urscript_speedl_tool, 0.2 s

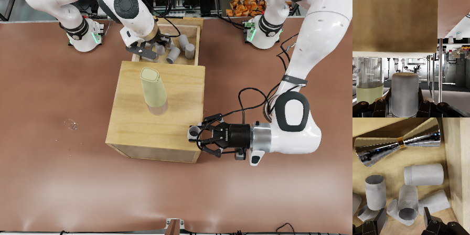R -93 751 612, 14 92 37, -94 0 35, 65. L 39 651 176, -98 18 10, -10 0 -100, 41. Camera 1046, -2 94 34, 100 2 0

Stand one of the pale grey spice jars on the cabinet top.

speedl(in_tool([0.007, 0.009, 0.018, -0.01, 0.00, 0.00]), a=5) # right
rq_move(70) # right
speedl(in_tool([0.013, -0.004, 0.003, 0.00, 0.00, 0.01]), a=5) # left
rq_move(251) # left
